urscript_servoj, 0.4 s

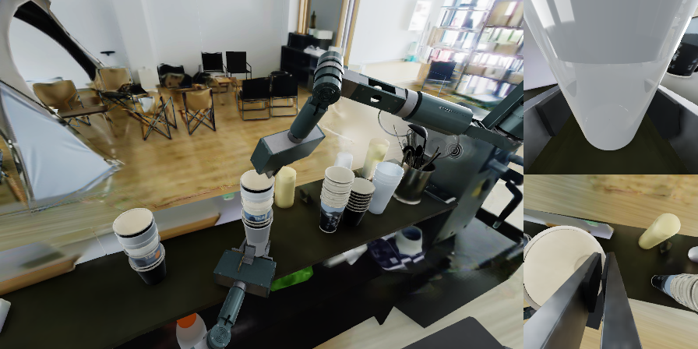R joints 6 57 13 -95 75 85 46, 596 -222 287, 49 13 -86, 26 -96 0, 5. L joints -103 -110 155 -51 105 32 -114, 585 -181 35, 81 -58 -7, -58 -81 0, 62. Torso joints 275. Base. Head -20 35. Camera 99 -19 654, 77 -28 -57, -33 -94 1
servoj([0.1092, 0.9923, 0.2265, -1.6547, 1.3035, 1.4774, 0.7985]) # right
rq_move(240) # right
servoj([-1.8020, -1.9207, 2.7020, -0.8822, 1.8247, 0.5506, -1.9851]) # left
rq_move(56) # left
set_torso([0.275])
set_base([0.000, 0.000, 0.0000])
set_head([-0.3507, 0.6151])

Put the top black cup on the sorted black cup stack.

servoj([0.1314, 0.9932, 0.2405, -1.6428, 1.3203, 1.5019, 0.7915]) # right
rq_move(252) # right
rq_move(65) # left
set_base([0.000, 0.000, -0.0004])
set_head([-0.3492, 0.6141])
